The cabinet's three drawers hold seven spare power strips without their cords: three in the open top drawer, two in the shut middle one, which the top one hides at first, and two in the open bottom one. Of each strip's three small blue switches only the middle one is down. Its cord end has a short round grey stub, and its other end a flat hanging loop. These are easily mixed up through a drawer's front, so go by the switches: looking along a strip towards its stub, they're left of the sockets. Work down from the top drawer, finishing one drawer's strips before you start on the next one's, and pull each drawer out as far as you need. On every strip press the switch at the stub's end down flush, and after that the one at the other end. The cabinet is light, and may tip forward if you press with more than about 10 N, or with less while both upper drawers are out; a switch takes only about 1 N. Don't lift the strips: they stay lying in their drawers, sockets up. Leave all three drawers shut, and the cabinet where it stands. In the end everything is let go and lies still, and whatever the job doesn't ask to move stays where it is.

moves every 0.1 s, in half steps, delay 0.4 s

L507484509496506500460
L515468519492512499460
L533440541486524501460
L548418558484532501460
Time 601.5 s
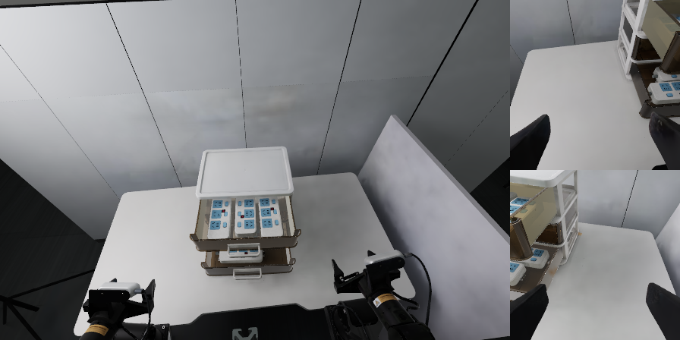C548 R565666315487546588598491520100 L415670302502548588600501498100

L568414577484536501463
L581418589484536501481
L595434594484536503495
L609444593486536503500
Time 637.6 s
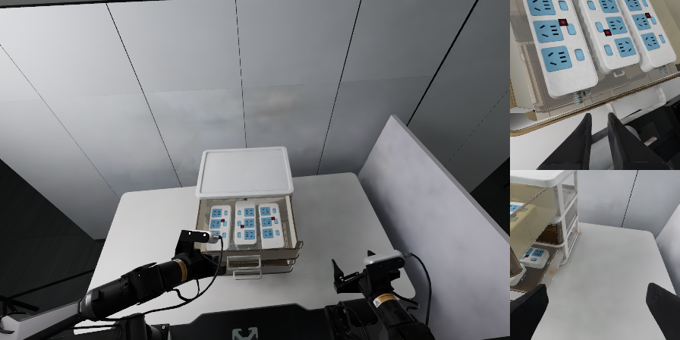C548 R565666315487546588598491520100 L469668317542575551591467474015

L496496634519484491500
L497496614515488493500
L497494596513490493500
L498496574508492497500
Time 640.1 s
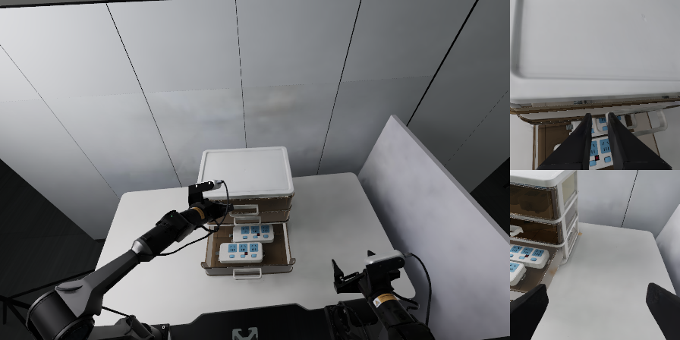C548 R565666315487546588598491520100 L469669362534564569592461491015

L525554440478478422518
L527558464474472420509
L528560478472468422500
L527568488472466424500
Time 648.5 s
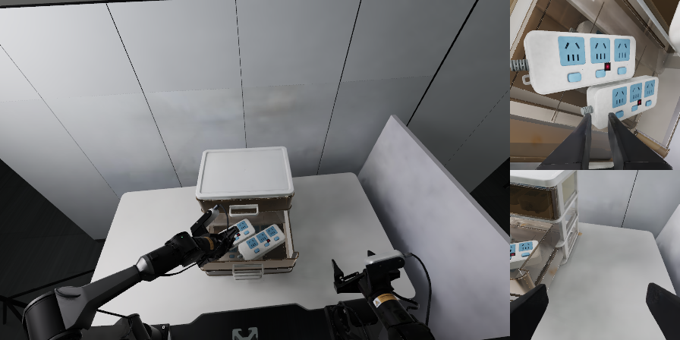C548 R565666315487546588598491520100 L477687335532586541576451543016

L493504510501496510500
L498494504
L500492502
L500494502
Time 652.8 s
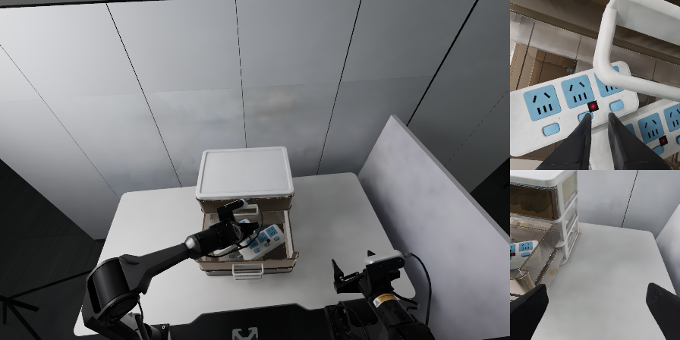C548 R565666315487546588598491520100 L484694349508588547595479523016

L512484499
L512484499
L512484499
L512484499
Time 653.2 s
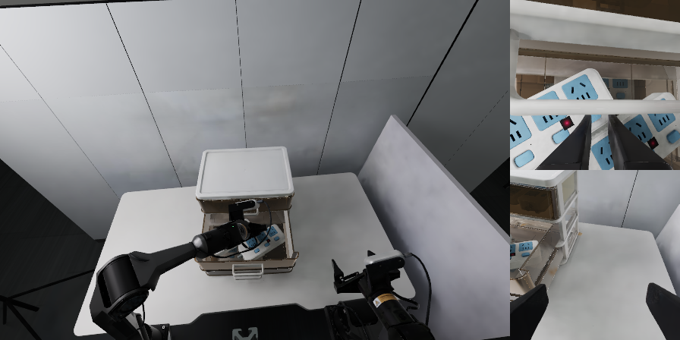C548 R565666315487546588598491520100 L489695352514585551598480507016

L508488501
L504490500
L500494500
L498496500
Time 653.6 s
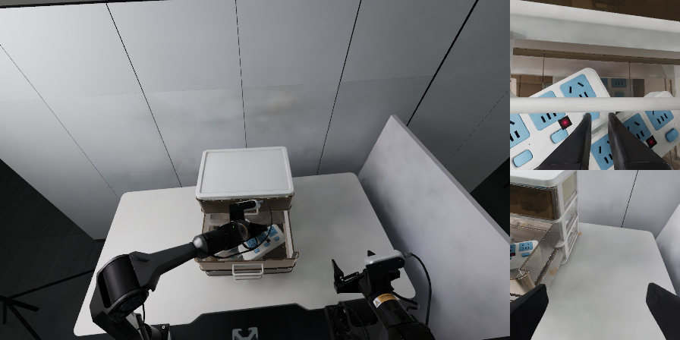C548 R565666315487546588598491520100 L490694352514584552598480506016

hold
hold
L498512498500500502500
L500524498498500506500
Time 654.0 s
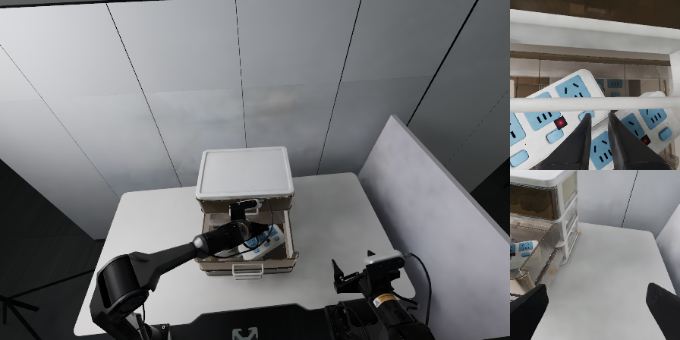C548 R565666315487546588598491520100 L491693352515584552598479505016

L500530498496500506500
L498536498495500508500
L498530500496500506500
L498526500496500506500
L498520500
L498516500
L498512500
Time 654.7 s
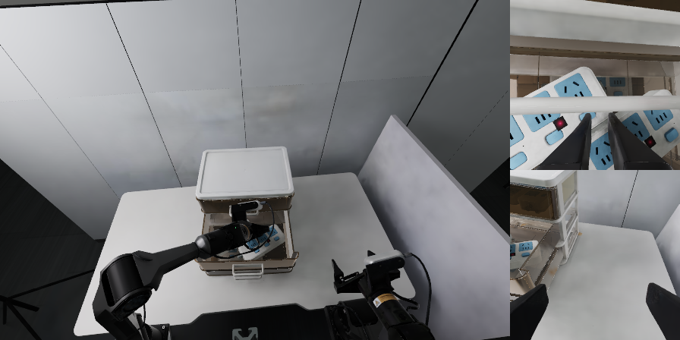C548 R565666315487546588598491520100 L491696352514585551598481505016

L498510500
L498510500
L498510500
L498510500
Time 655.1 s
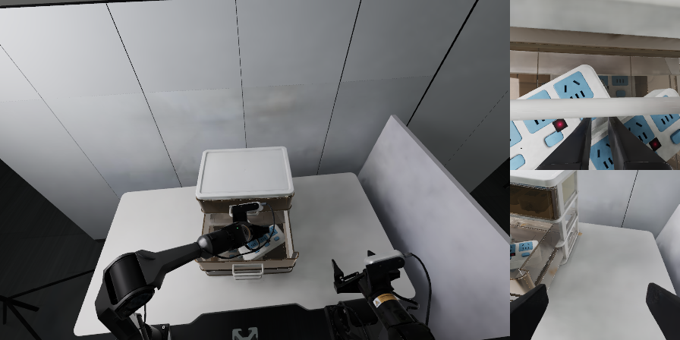C548 R565666315487546588598491520100 L491698352513586550598483505016

L498510500
L498508500
L498504500
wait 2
L498472500505498492500
L498440500509498487500
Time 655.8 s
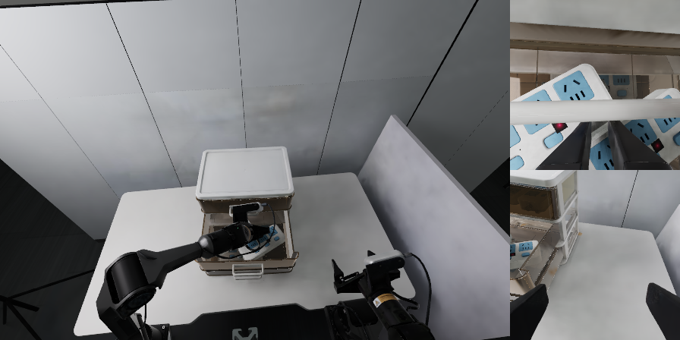C548 R565666315487546588598491520100 L491699352512586550598483505016

L500440496509500487500
L500452496505500490500
L510472477494506496500
L521480460486510497500
L541488431472520500500
L555498408462528503500
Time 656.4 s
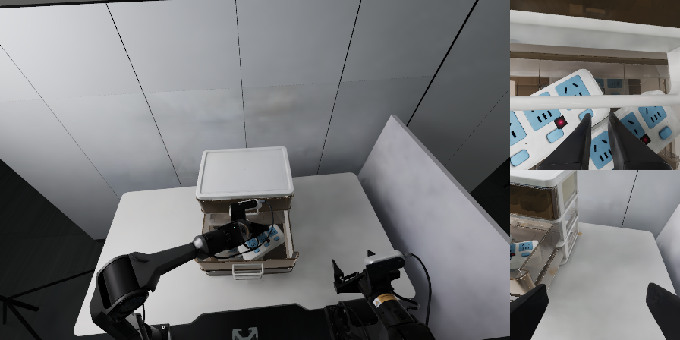C548 R565666315487546588598491520100 L491693352516584553598479505016

L549506417462528503500
L537512433466522503500
L521506462480514502500
L512498481492506499500
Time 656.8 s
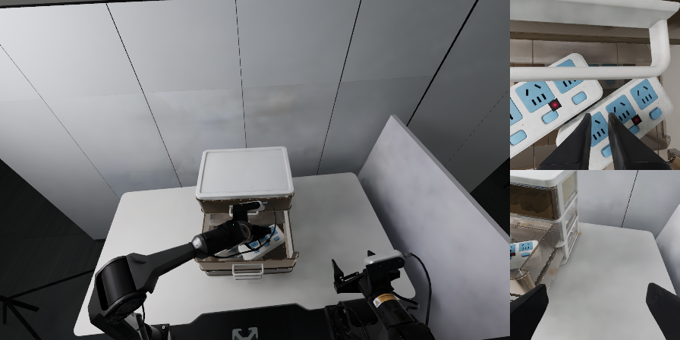C548 R565666315487546588598491520100 L494691345518589543598480501016

L507494492
L506492496
L506492496
L506492496
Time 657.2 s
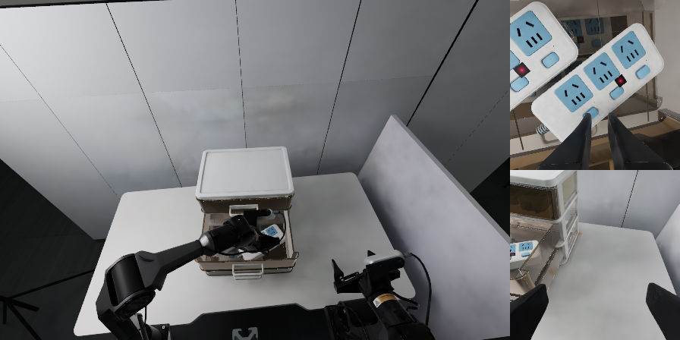C548 R565666315487546588598491520100 L499694335519595524598482494016

L506492496
L504494498
L504494500
L502494502
L502494500
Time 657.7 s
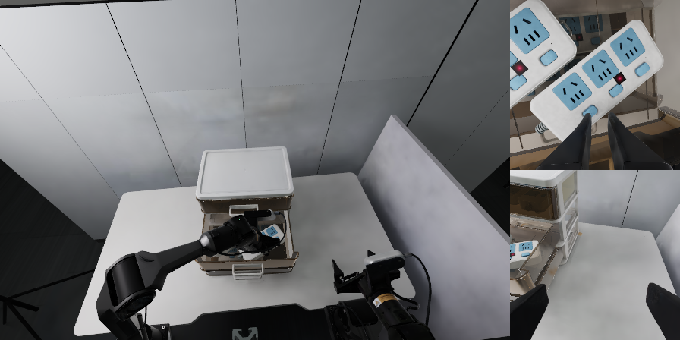C548 R565666315487546588598491520100 L500694334519595524598482493016

L500496500
hold
hold
hold
hold
